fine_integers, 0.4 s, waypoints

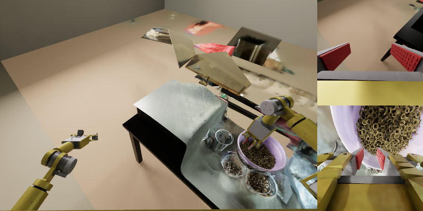R 489 -519 131, -1 1 -100, -87 -50 0, 32. L 564 422 127, 73 1 -68, 0 -100 -2, 83. Base. Camera 60 0 927, 68 0 -73, -1 -100 0
48919,-51901,13117,-27185,15699,212,3182,56384,42202,12669,-28695,97,-12436,8300,0,0,0

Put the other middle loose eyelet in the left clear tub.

50871,-62182,9183,-27538,15180,-2,3382,56379,42209,12666,-28690,83,-12454,8300,0,-2,2
